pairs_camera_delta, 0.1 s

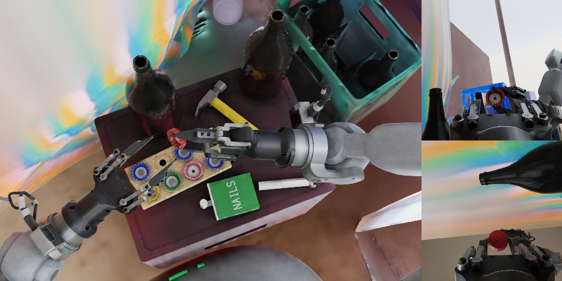R -52 -2 841, -96 -6 -27, -28 33 90, 36. L -78 15 844, 76 -63 -15, 63 78 -9, 50. Camera 1389, 0 -27 -96

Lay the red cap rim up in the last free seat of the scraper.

R: position x=+0 y=+0 z=+0 rotation rx=-0.1 ry=+0.1 rz=+0.0 grip=-36 | L: position x=+10 y=-8 z=-4 rotation rx=+0.0 ry=+0.3 rz=+0.0 grip=-1
